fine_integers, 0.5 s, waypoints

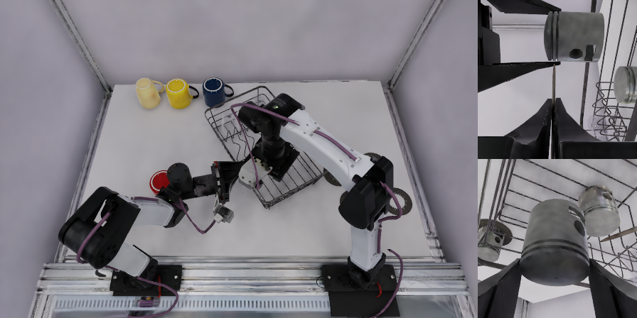R 288 -76 192, 0 0 -100, 57 82 0, 58. L 267 20 188, 20 -98 -1, -1 1 -100, 2. Camera -156 7 954, 51 3 -86, 0 -100 -3
28830,-7597,19202,9317,29948,-23,5820,26701,2043,18810,-2212,21306,-21092,159

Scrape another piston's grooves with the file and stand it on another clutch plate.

27788,-6627,19005,9965,29739,-22,1735,26343,1626,18810,-2059,21388,-21173,0
